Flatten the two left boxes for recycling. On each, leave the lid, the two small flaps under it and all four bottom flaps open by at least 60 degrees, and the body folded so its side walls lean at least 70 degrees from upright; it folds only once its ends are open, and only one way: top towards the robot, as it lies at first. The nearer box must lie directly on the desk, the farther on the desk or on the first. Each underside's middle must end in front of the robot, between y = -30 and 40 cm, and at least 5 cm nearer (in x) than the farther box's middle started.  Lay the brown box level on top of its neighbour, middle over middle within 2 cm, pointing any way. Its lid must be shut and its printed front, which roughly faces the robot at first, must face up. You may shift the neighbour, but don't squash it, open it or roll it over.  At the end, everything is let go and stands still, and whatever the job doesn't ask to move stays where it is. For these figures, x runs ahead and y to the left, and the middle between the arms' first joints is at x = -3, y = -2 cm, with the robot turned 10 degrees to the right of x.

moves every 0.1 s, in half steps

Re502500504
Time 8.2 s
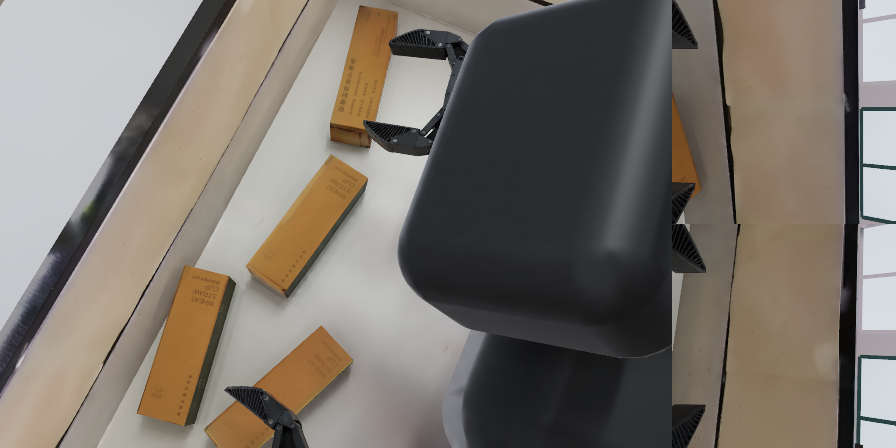C575 R508672342409529529530499595108e638616295 L458674241422529555558500582108e575618168

R503504501499498498500e504498512
R505510502500496496500e507494523
R508514503502494495500e510490537
R510518502501494493500e512486550
R513522503500492491500e514482563
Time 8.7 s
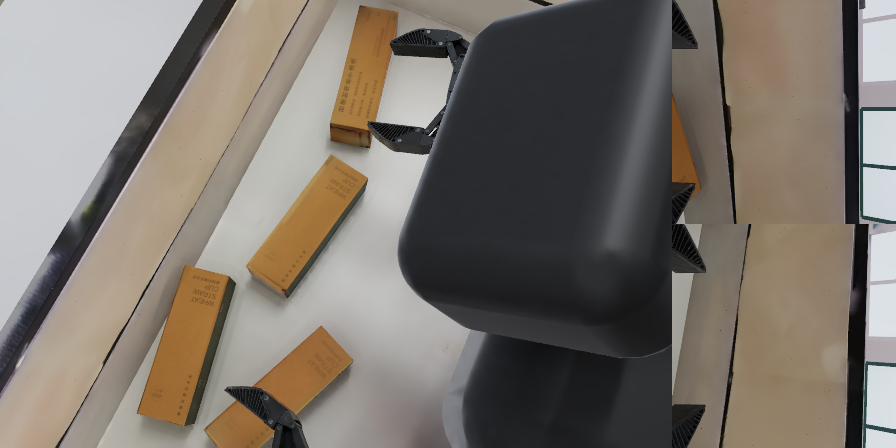C575 R509674343409532525526498597108e640614303 L458674241422529555558500582108e575618168

R513524504501490488500e513480574
R513528507503488487500e510476585
R510528506503486487500e503476595
R507530505502486486500e496474603
R505530506503484485500e488470609
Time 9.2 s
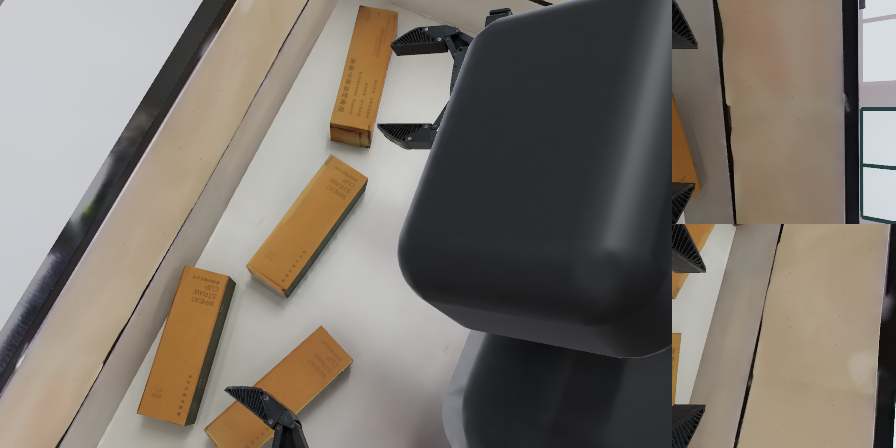C575 R511681345411541516516495599108e640609325 L458674241422529555558500582108e575618168

R500528504503482485500e478470615
R494530505503482485500e466470618
R487528500503480485500e452472621
R480528497505480484500e438474621
R473528491506478486500e425478617
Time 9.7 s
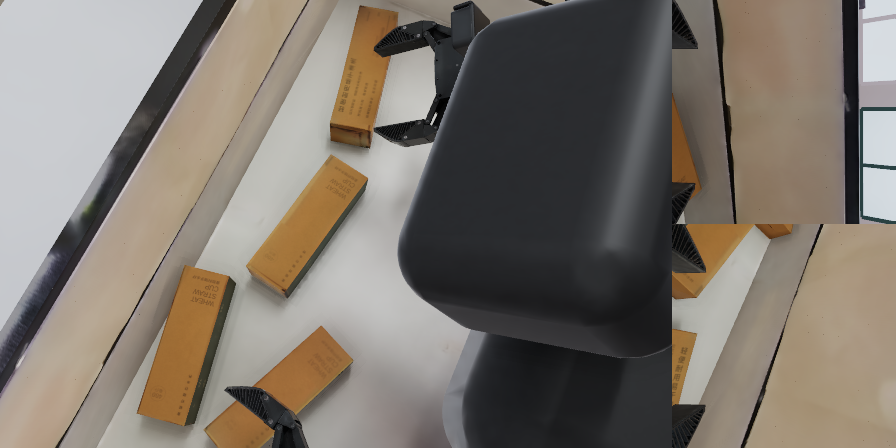C575 R508688345415553504500491600108e629602354 L458674241422529555558500582108e575618168

R466526481504478487500e410482611
R460526473504478487500e398486604
R456526462504476489500e386490594
R453526452504476489500e378496582
R449524440504476489500e369502569
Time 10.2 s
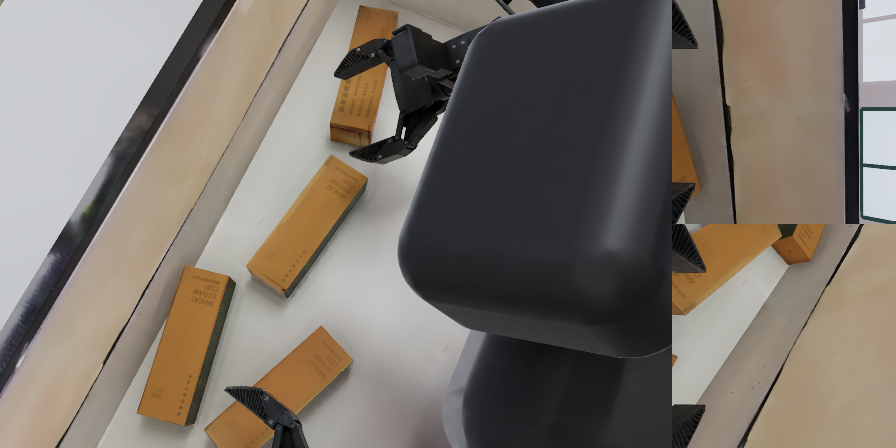C575 R497694337422561491480489597108e602600378 L458674241422529555558500582108e575618168

R447520426503476492500e363508556
R451522413501476493500e359514540
R456520406500476491500e359516527
R458516396499476494500e361520513
R464512386500476496500e364526497
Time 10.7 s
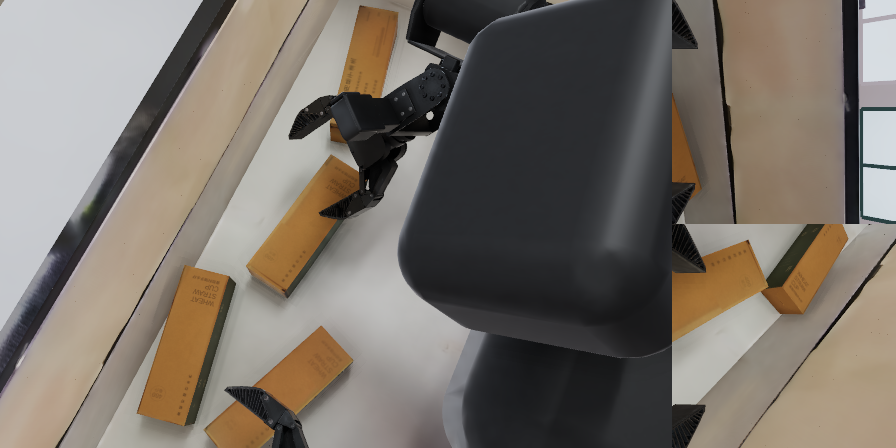C575 R485699315429566477461490592108e568603386 L458674241422529555558500582108e575618168

R473512381497478495500e369528486
R479506376497478495500e377530475
R488502376497480495500e385530464
R496498374495480496500e395530457
R503496377496482497500e404530452
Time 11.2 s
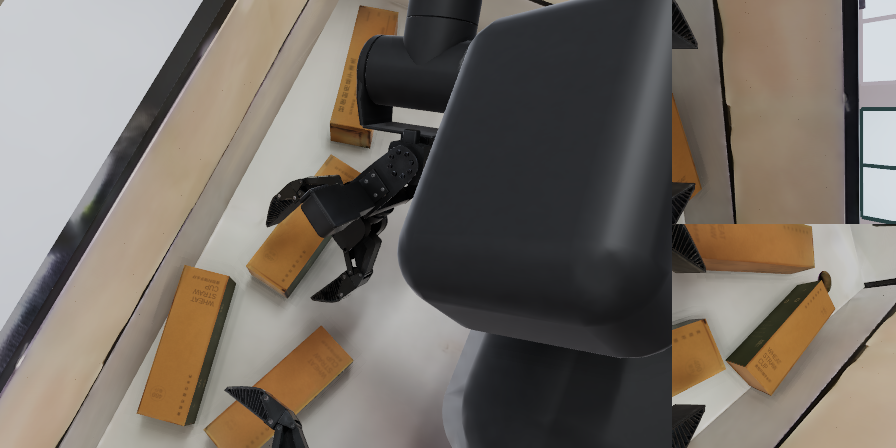C575 R482700288436569465447494585108e541609380 L458674241422529555558500582108e575618168

R507494386496484497500e416528451
R513492393494484496500e427524450
R516492404496486497500e439520450
R516490418496488497500e448520455
R517490428496490497500e459516460
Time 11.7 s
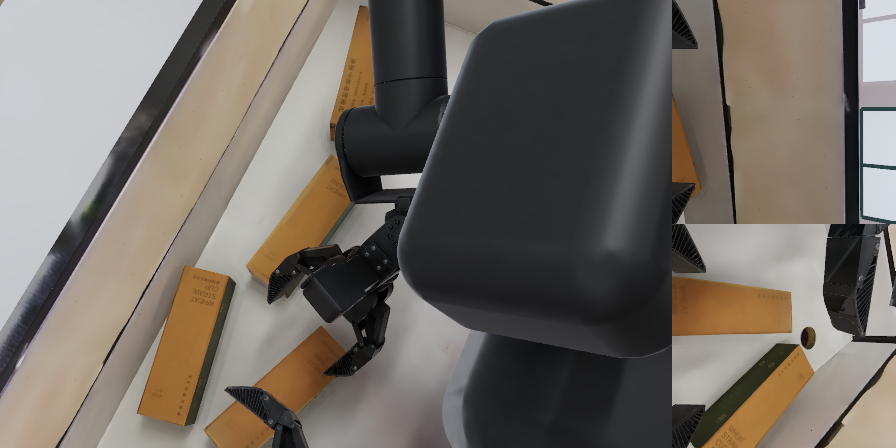C575 R485697262444569455436499577108e523615367 L458674241422529555558500582108e575618168

R512492444497492499500e468512467
R512494458497494499500e478510475
R506496477e488506486
R504498491e495504494
R501500497
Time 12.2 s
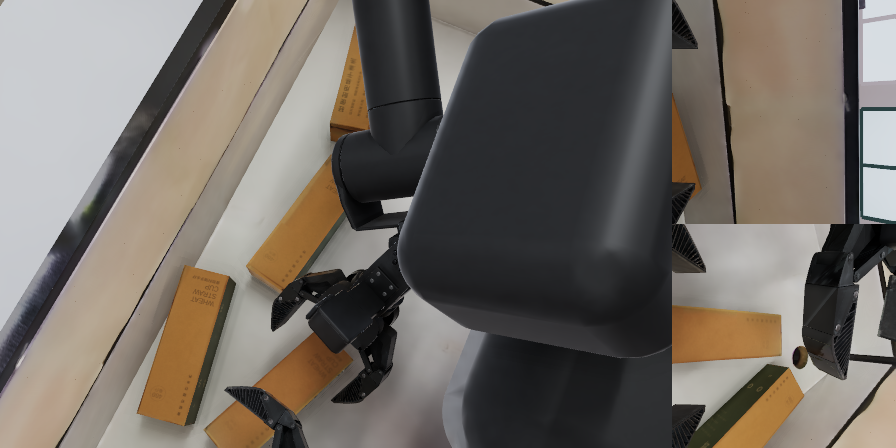C575 R487696254445569452434500575108e519617363 L458674241422529555558500582108e575618168

hold
hold
hold
R493520486500500500484 L499482498491510509460
R486540473498498501484 L495464496483520515460
R484548463497498504486 L495454494480524519460e453460430
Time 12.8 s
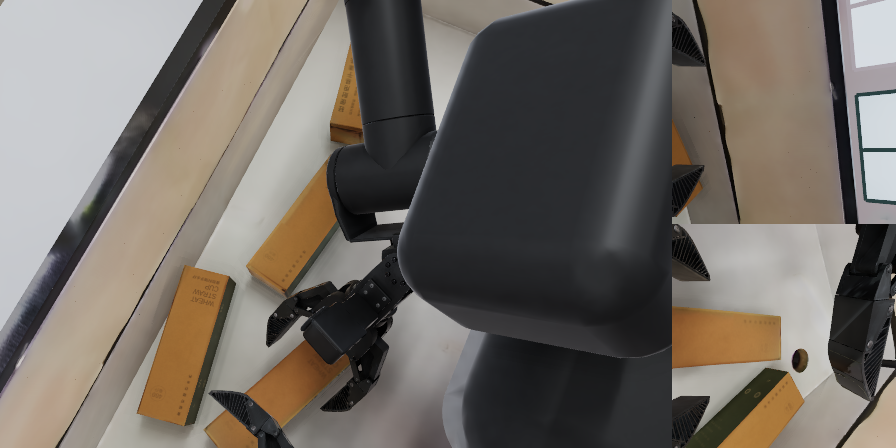C575 R485701251445568451434500575095e517621359 L457669241425528560564510576079e573616163

R486550464499500503493 L495454494479524520460e448456428
R485554467 L498456496479526520460
R480556474 L497454495479526520461
R480550479e511540477 L496454493479524520474
R484542481e515538481 L494454492479524520488
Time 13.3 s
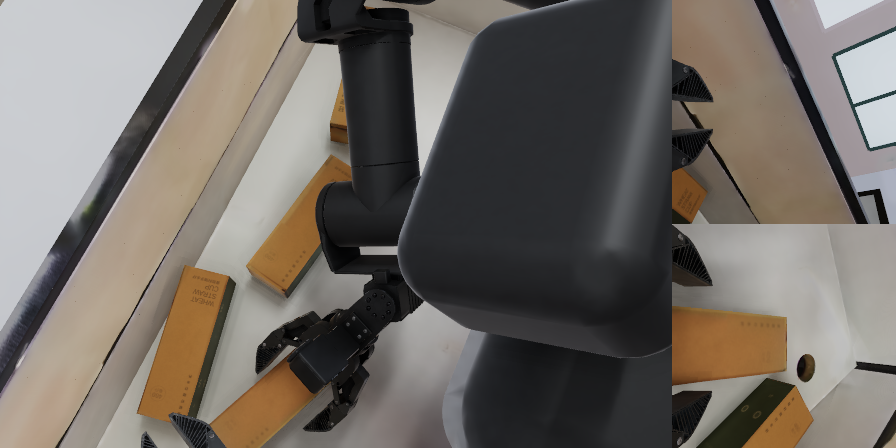C575 R480713245444567451433499575092e517630351 L456658240434527570575535557025e564607152

R488532486499500498488 L495454494479524520500
R491522491499500498488 L495454494477524521500
R495510494498500501465 L496454493479524520500
R498502496498500501471e514514502 L494454492479524520500
R501500497500500500479e516514505 L494454492479524520500
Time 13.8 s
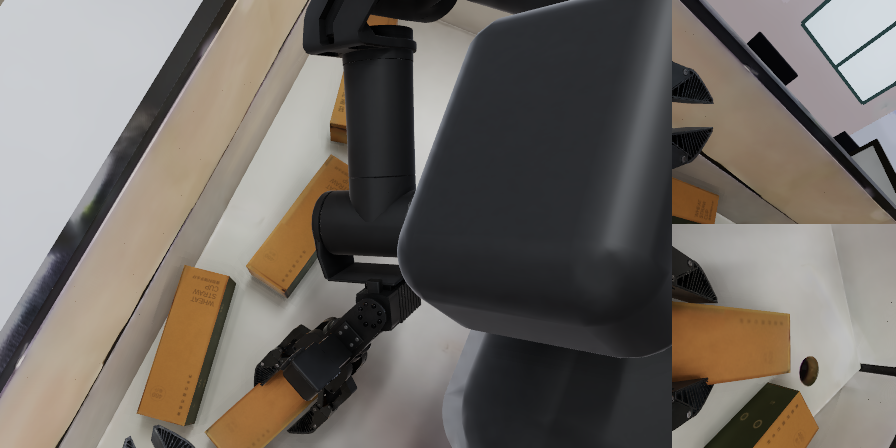C575 R478717243445567451433500575066e519634349 L455648238444531577577554534024e561601149

R501502502500500500490 L495452494480524522500
R520486517500498500490 L495454494480524522500
R535470534500496500489 L494456492477524521500
R544472547500494500490 L491454491477524521500
R546482555 L492452493480524522500
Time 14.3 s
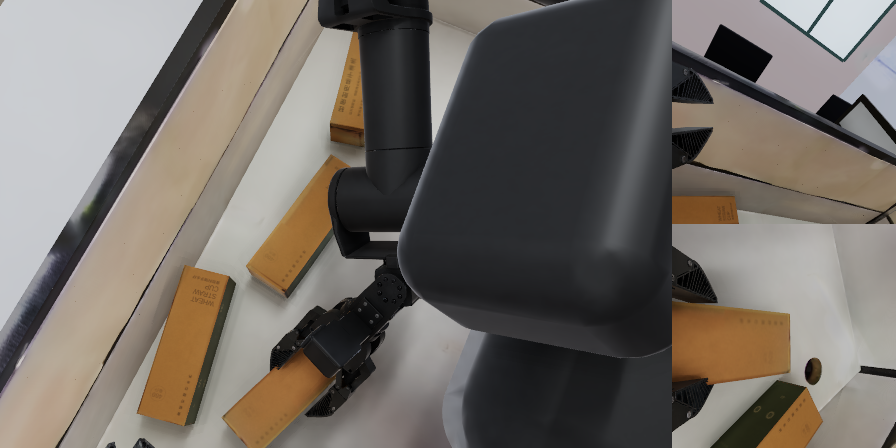C575 R485713249446567449432500573066e523631357 L455636237458538582570572503024e555598145

R532492536 L493470495489514514500
R532494533500496500490 L493470495487514514500
R540492543501494502490 L495464496481520516500e468488485
R530500536 L494470496489514514500
R531500534500496500490 L496490497496504506500
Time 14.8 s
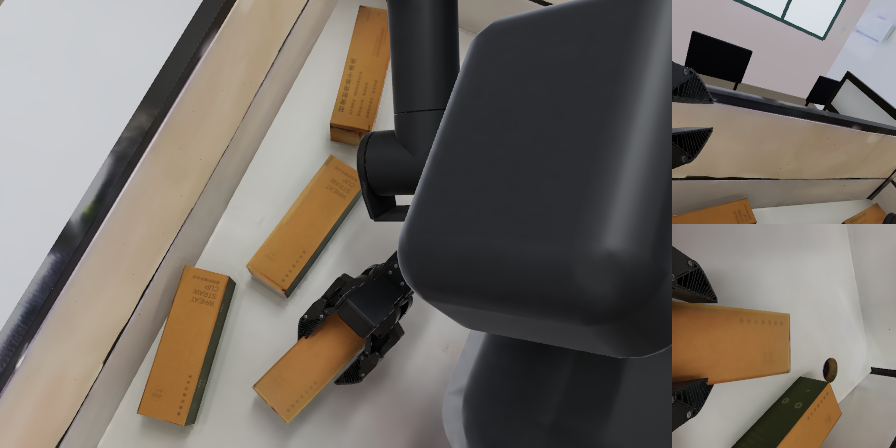C575 R494712258448567448429500571066e530626366 L454629236464542583561579487024e550597142

R541498542
R534504536
R531504529502496499490
R529500530500494500490
R532506536
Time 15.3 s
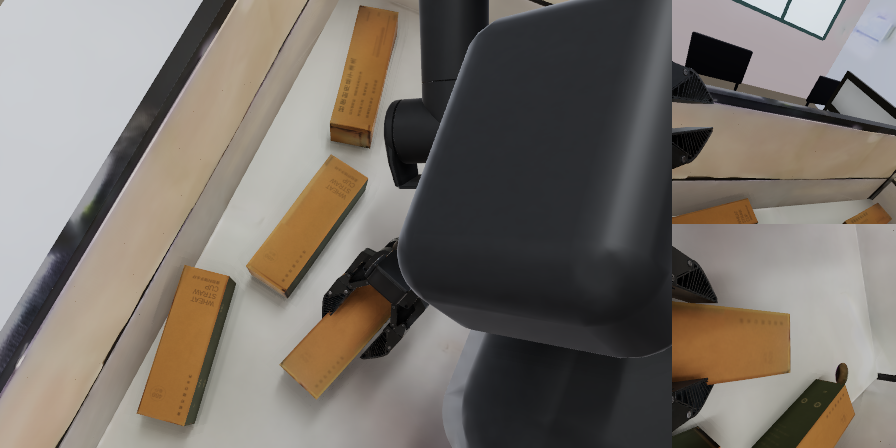C575 R503713267450567446427500568066e537623373 L454629236464542583560579487024e550597142

R523508528500498500490
R520512521
R514512520
R513510516501498502490
R513510512
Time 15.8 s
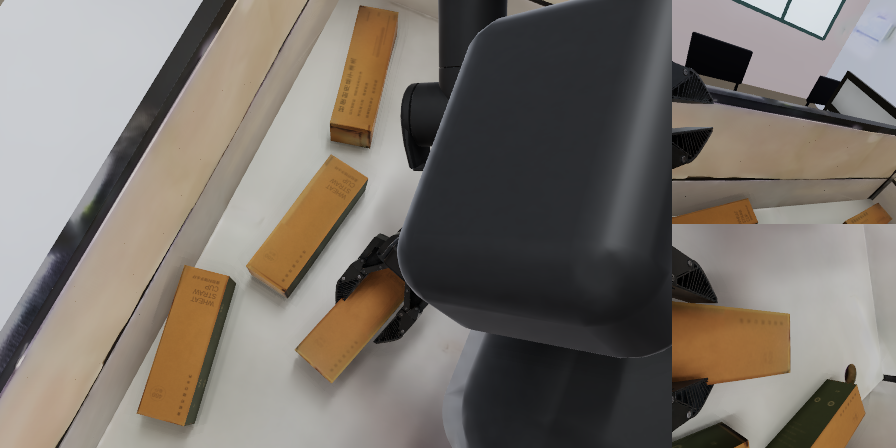C575 R507714271450567445426500567066e541621375 L454629236464542583560579487024e550597142

R511510512 Le496488497
R512508510 Le496488497
R507510505
R503512501
R500508500
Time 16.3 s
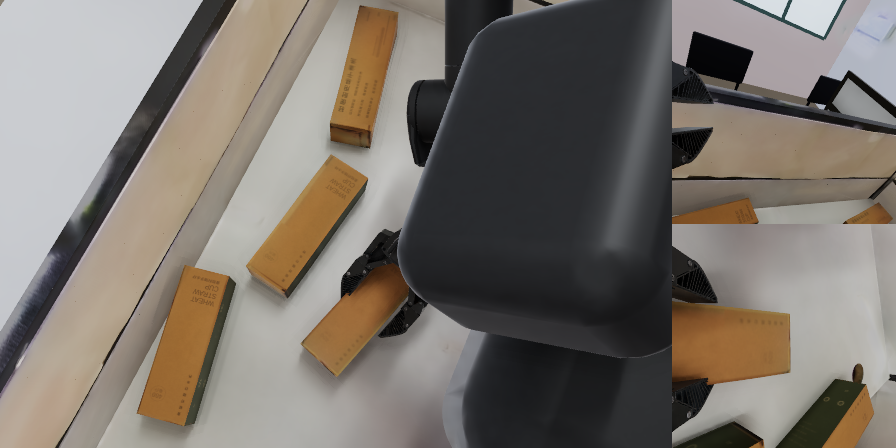C575 R509717273450567445426500567066e543622376 L454629236463542583560579487024e550596142

hold
hold
hold
L498502501e495498498
L496506509502502499500e485502492
L493512517502504499500e470506489
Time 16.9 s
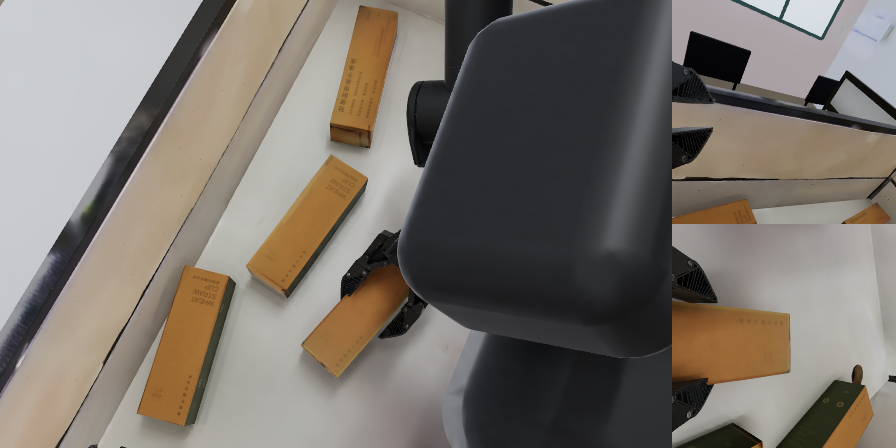C575 R509717273450567445426500567066e543622376 L453629237464542584560579486024e547596141

L489518528504506500500e456512484
L490524539504510500500e441514481
L492532551506512499500e427516479
L494540559506514499500e414516481
L500548567504516500500e403516486
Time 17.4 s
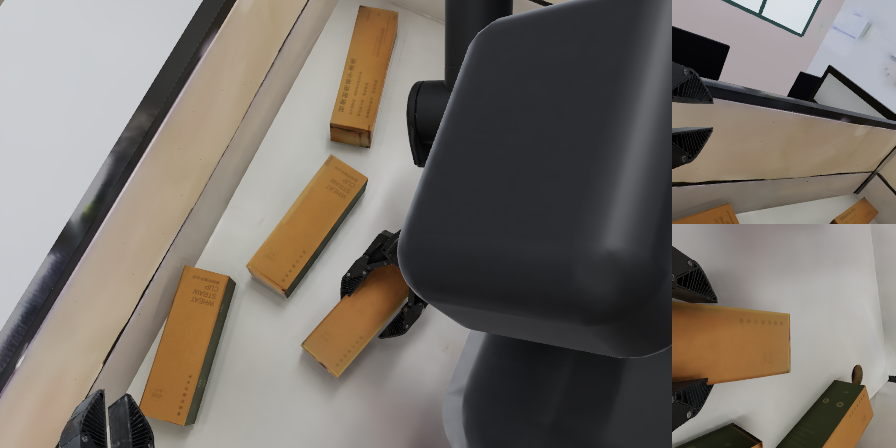C575 R508717273450567445426500567066e543622376 L451637249473538589558580484024e530599137

L507556575502518499500e393516492
L517562581500520500500e383514499
L527570580497524504500e377510509
L538578579496526505500e373506520
L548584577494528505500e371500532
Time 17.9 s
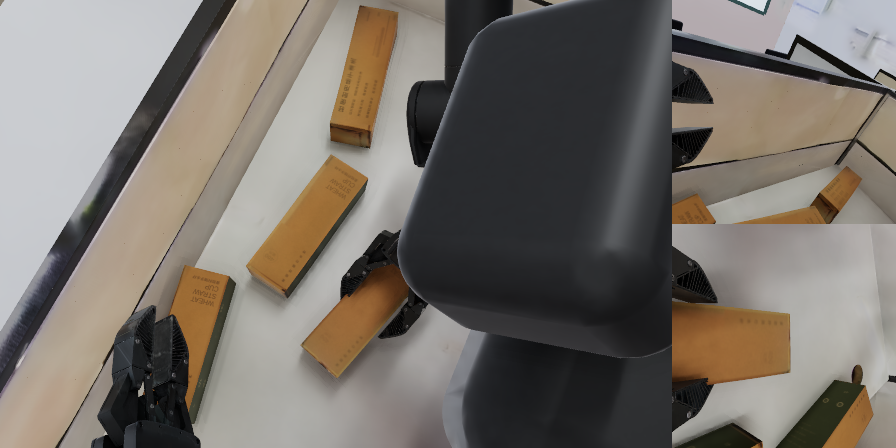C575 R508717273450567445426500567066e543622376 L457654269489538592551581472024e500601139

L560590568491530509500e370494544
L568594555490532512500e373488555
L575598541489536514500e379484566
L577600524488538515500e386480576
L572598504488538520500e395470585
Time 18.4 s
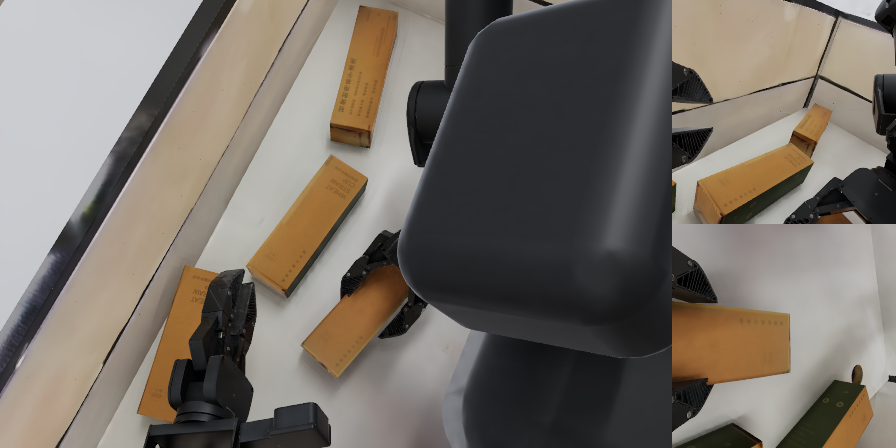C575 R508717273450567445426500567066e543622376 L474677280511545588528584453024e470597155

L565594487487540522500e408466592
L562590471487542522500e418464595
L550580457489542522500e431462598
L541574443489542522500e443460599
L528566436489542523500e453462598
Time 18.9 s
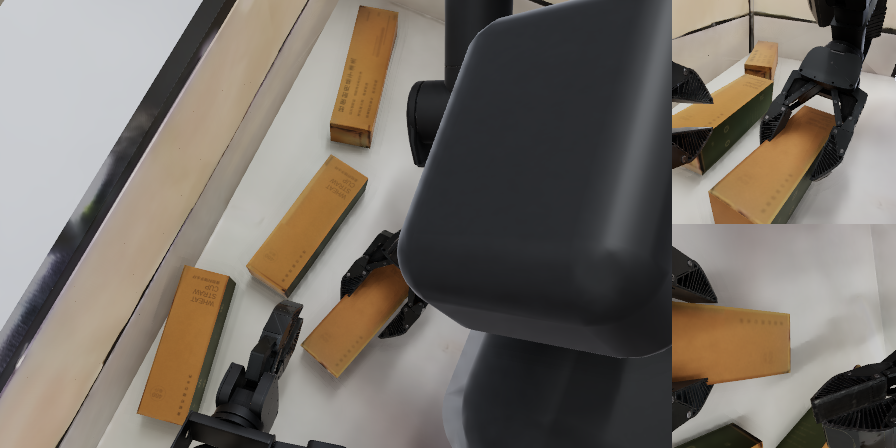C575 R508717273450567445426500567066e543622376 L487695273530556577495582443024e452589177

L519556432490540521500e465462594
L507544429491538518500e473464588
L499534431493536517500e483466581
L492526437492532515500e489470571
L490520445493528513500e492476560
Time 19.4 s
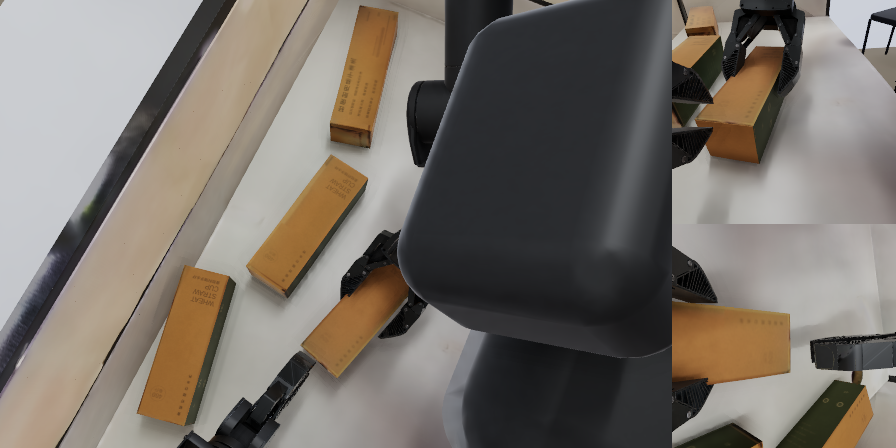C575 R508717273450567445426500567066e543622376 L490706256545566560462575446024e445581199

L488512454496522509500e498480548
L489508465496516506500e499486534
L492504479497510504500e499492521
L494502492e500496509
L496500497
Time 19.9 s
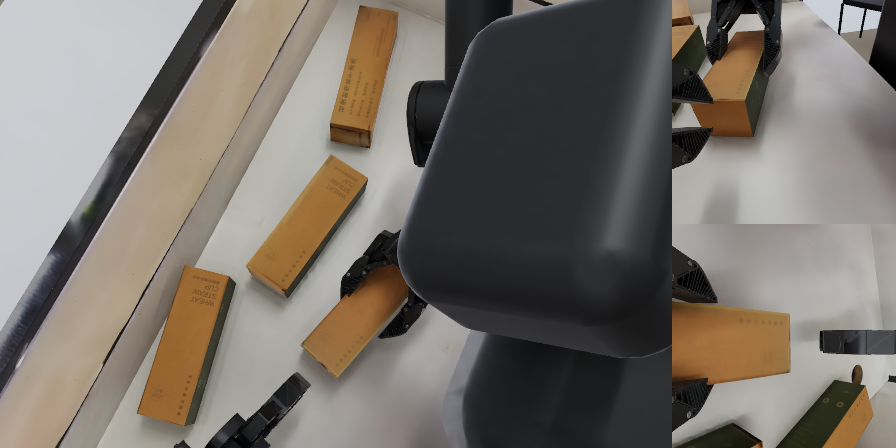C575 R508717273450567445426500567066e543622376 L488707250548569554454572448024e445579206

hold
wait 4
L511510517
L523518533
L534522541500502500500
L537522542
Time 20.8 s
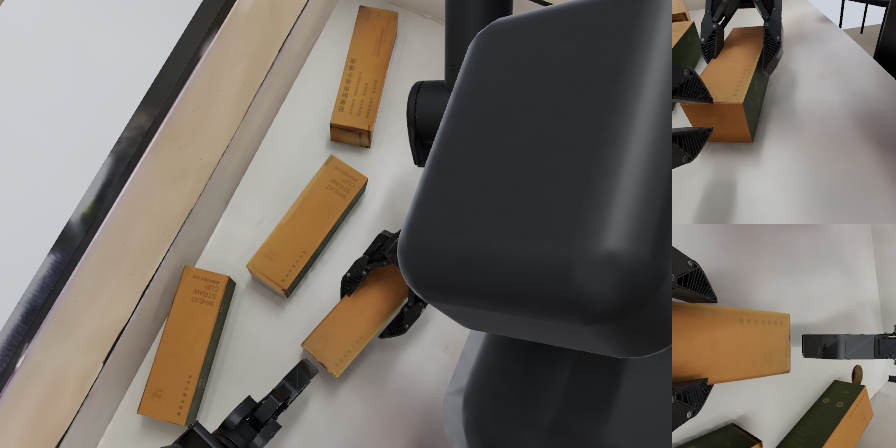C575 R508717273450567445426500567066e543622376 L491711256548570553453571448024e444582209

L524516526
L513512509
L503512501
L503510501
L501508502
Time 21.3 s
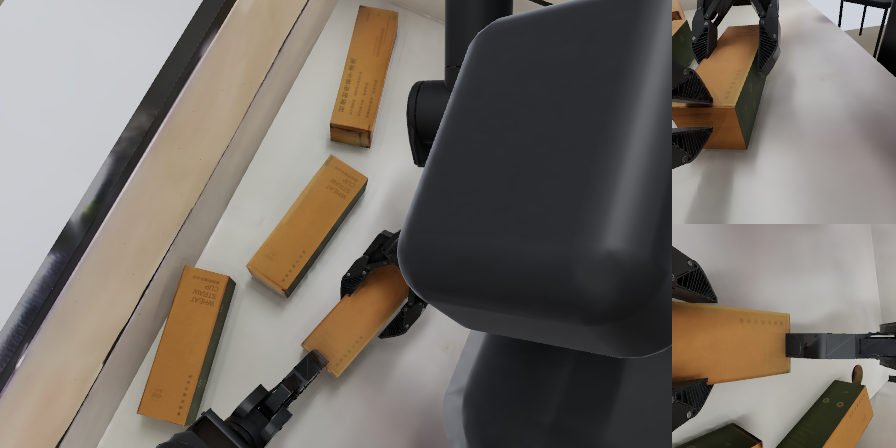C575 R509717273450567445426500567066e543622376 L494713258549569553453572449024e444586211

L500510500
L500514500
L500516500
L498514496
L495514494
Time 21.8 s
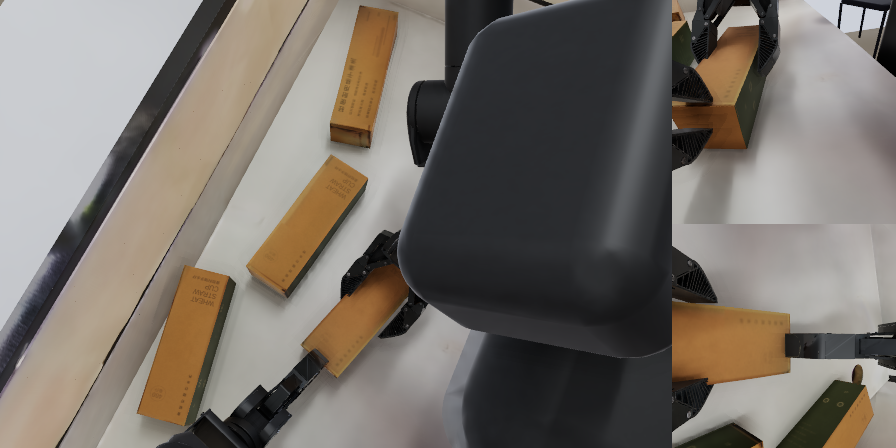C575 R509717273450567445426500567066e543622376 L494713258549569554453573450026e443586211

L493514490
L489514488
L486514485
L484514481
L478514475
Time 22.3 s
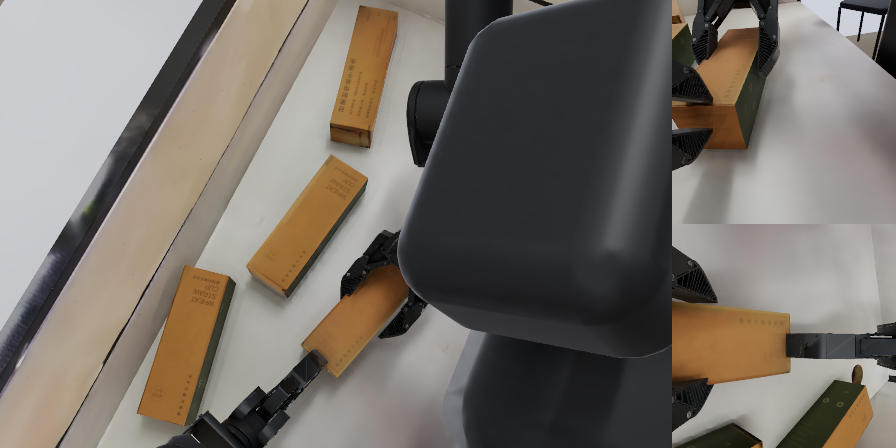C575 R508717273450567445426500567066e543622376 L493713257550567555454574451026e443587210

L474516471495500503500
L469520466494500505500
L471520470496498505500
L471524470495498503500
L472526472495498503500
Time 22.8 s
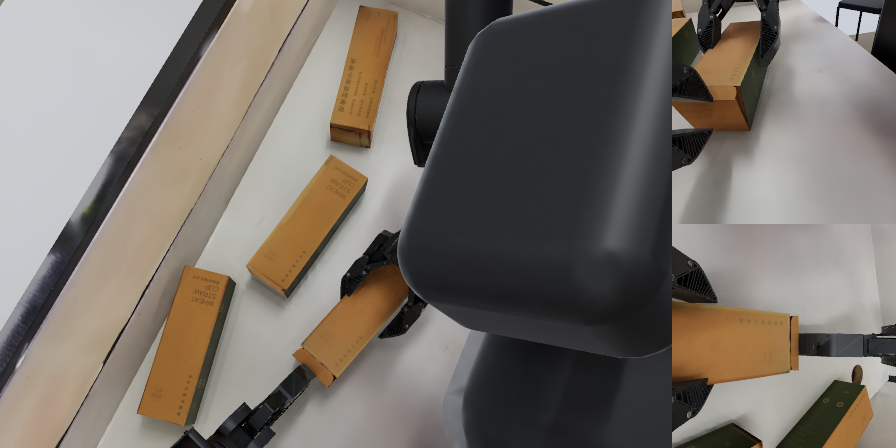C575 R508717273450567445426500567066e543622376 L490714253551567554454574451026e443587209

L475530472494498505507
L476534474496498505500
L475540472497498504534
L475540472498498501534
L503488501498500501526
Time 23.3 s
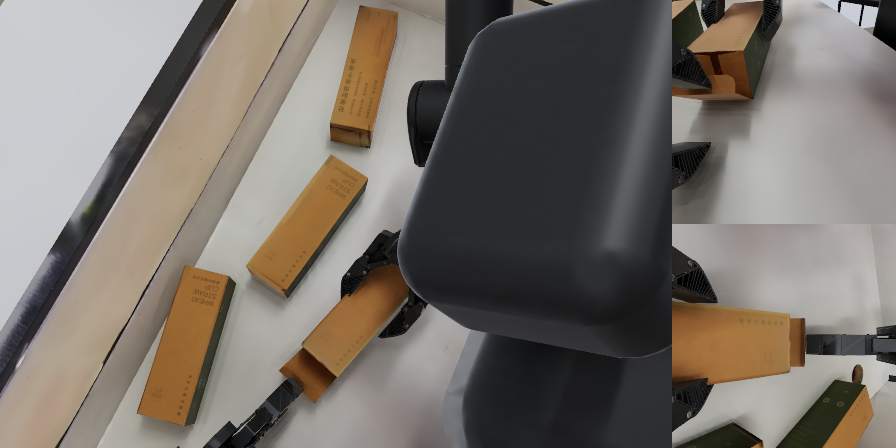C575 R509717273450567445426500567066e543622376 L484719247549569554453573450053e443590208

L522450520495500503510
L535420538498500501505
L540412547
L539438554510500493500
L536464562517500485500
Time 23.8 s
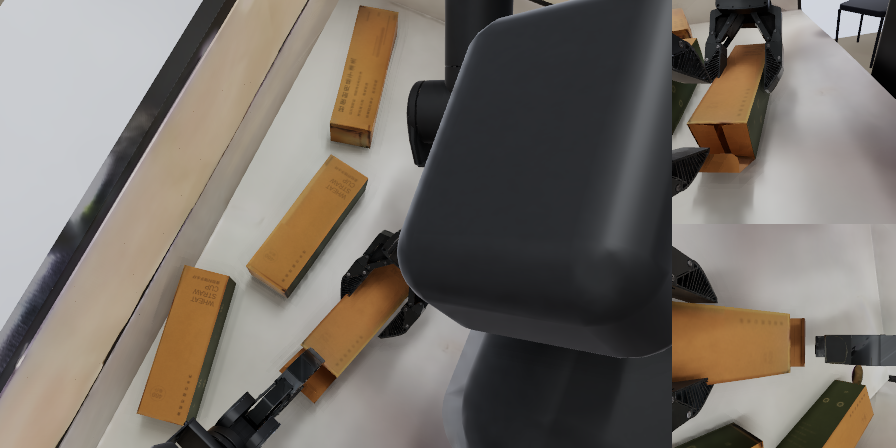C575 R509717273450567445426500567066e543622376 L492704257551566555455575452060e445578208

L530484550517500485500
L515506526512500489500
L506524508509500491500
L501532502509500491500
L500532500509500491500
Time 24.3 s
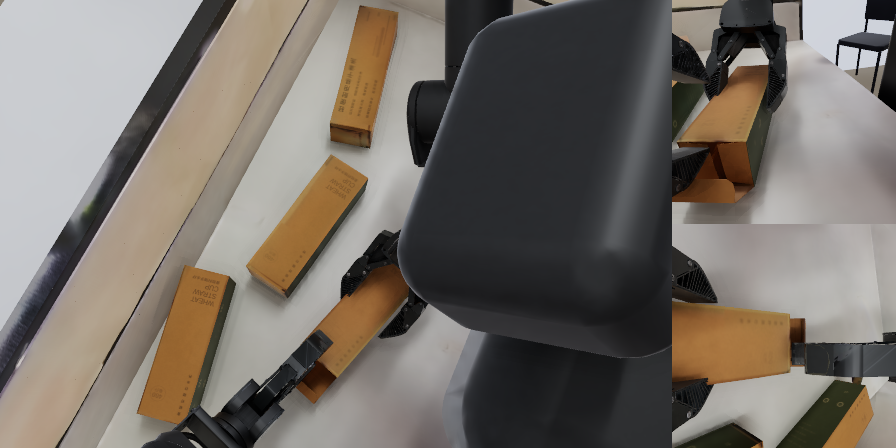C575 R509717273450567445426500567066e543622376 L495706263557555561462584460060e443587209

L502522499504498494500
L502520499
L503518501
L502518499
L503510501
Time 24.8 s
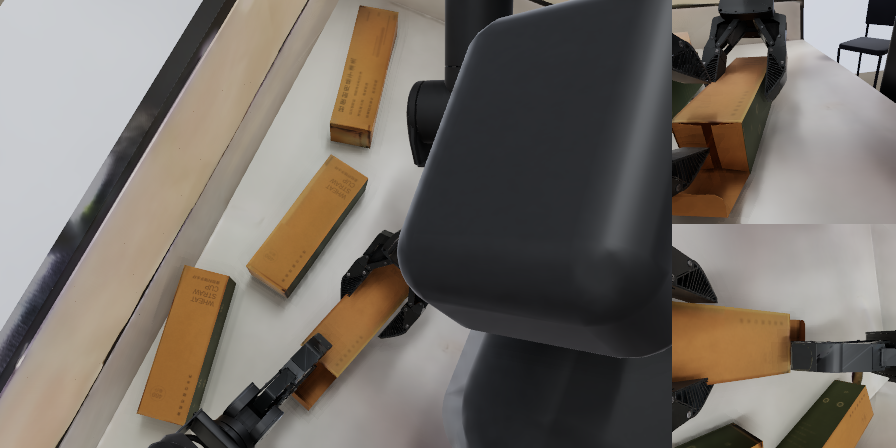C575 R509717273450567445426500567066e543622376 L495711262557553562464585461060e443593209

L501510502
L501512502
L501516502
L501514502
L503508501
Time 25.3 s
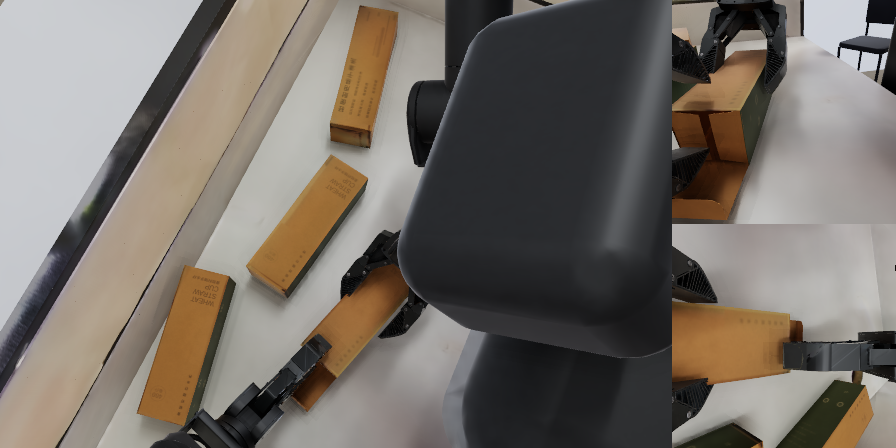C575 R509717273450567445426500567066e543622376 L495714262557553562464585461060e443596210

L503502501
L501500502
hold
L506500508
L511500512
L514500515
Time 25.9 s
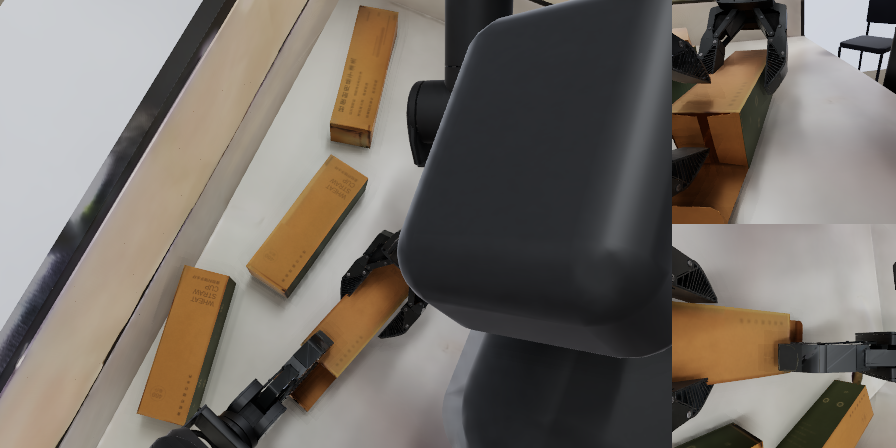C575 R508717273450567445426500567066e543622376 L495714263557553562464585461060e443596210

L514500515
L514500506
L514500497
L517498494
L518498491
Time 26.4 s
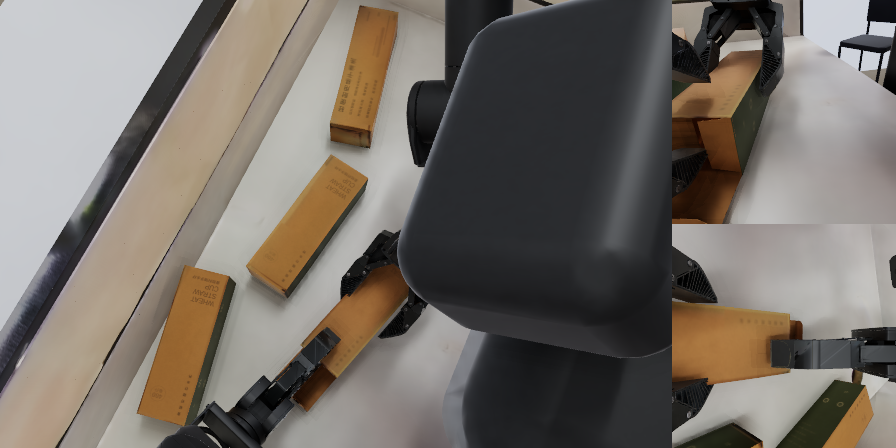C575 R509717273450567445426500567066e543622376 L498714264557553562464584461061e443597211

L507500487
L498500483
L494500480
L494502479
L501502475
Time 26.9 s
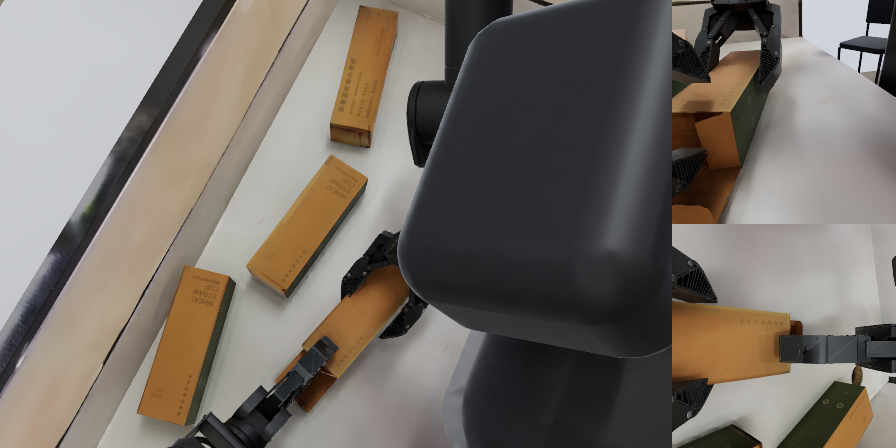C575 R509717273450567445426500567066e543622376 L497714261557553563464585461061e443597209

L505502470
L511500470
L512500471
L506498490500488500500
L500498509500476500500
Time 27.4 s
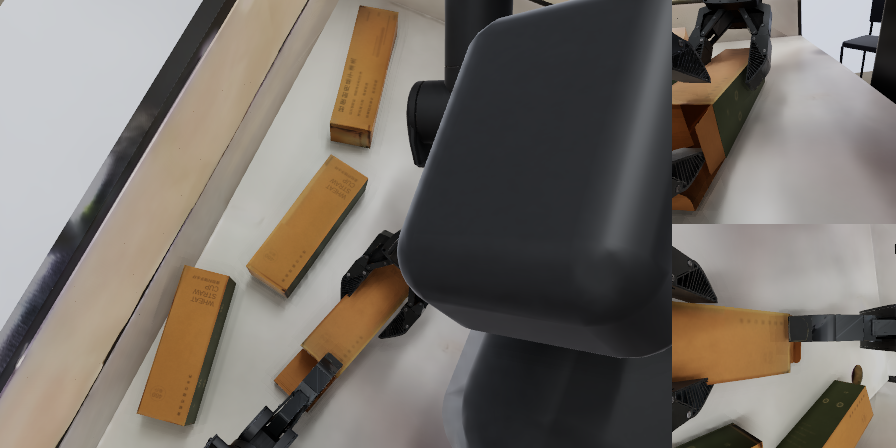C575 R509717273450567445426500567066e543622376 L498714256554553565466585459061e444597204

L499498521499470498500
L502498521499470498500
L510498524500484500500
L522498525
L523498528
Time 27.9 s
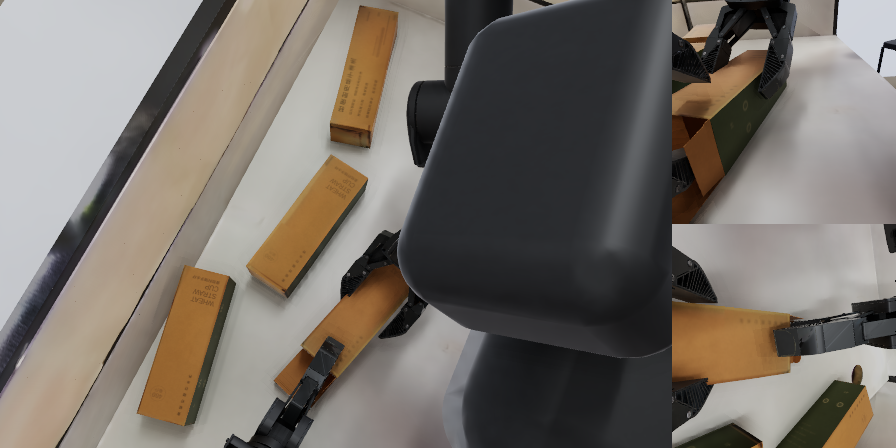C575 R509717273450567445426500567066e543622376 L499714262543554573472584454061e445600199

L525500528
L511500521
L499498516
L490500512
L488500513
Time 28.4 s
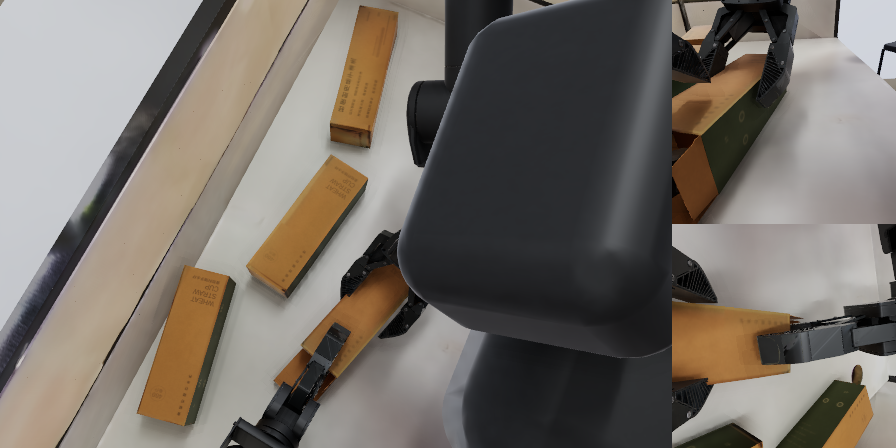C575 R508717273450567445426500567066e543622376 L501714266543554572473584454061e444601201

L487500500
L482498491
R504500498 L478500484
R504500498 L475502486
L474502489
